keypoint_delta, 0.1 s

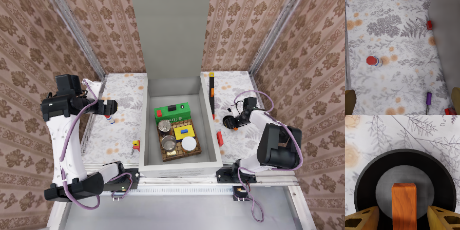R 341 814 405, -13 95 29, 94 2 33, 47. L -326 542 368, 7 82 57, 99 0 -13, 92. Camera 845, -3 87 50, 100 3 0

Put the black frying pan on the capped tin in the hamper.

R497499506506500509497497506 L500500500505500500496500501
